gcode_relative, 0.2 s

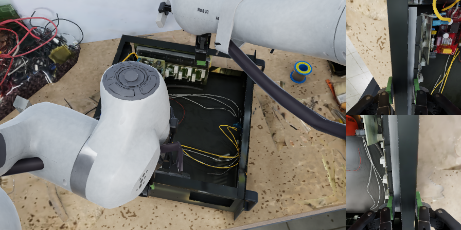R 736 -150 105, -2 0 -100, 94 -35 -2, 37. L 427 38 116, -2 1 -100, 94 -33 -2, 34. Camera 204 30 771, 48 -9 -87, -19 -98 0

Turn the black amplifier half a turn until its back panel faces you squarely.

T1 G91 G1 X0.5 Y1.9 Z0.8 A-0.2 B0.2 C0.5 S0.1
T2 G91 G1 X-1.7 Y-1.8 Z0.8 A0.0 B0.0 C0.6 S0.3
